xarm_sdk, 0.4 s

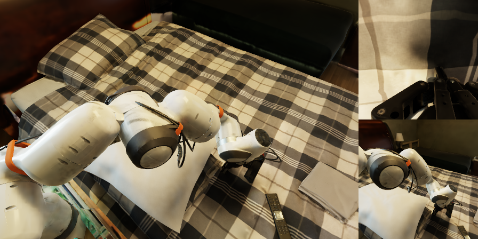R 608 -242 304, -3 25 -97, -100 -9 0, 0. Camera 117 -393 1230, 48 42 -77, 66 -75 0
arm.set_servo_cartesian([608.0, -241.7, 303.6, 179.7, 14.6, -85.1])
arm.set_gripper_position(1)

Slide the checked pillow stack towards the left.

arm.set_servo_cartesian([601.9, -234.9, 308.3, 179.0, 14.9, -85.5])
arm.set_gripper_position(3)
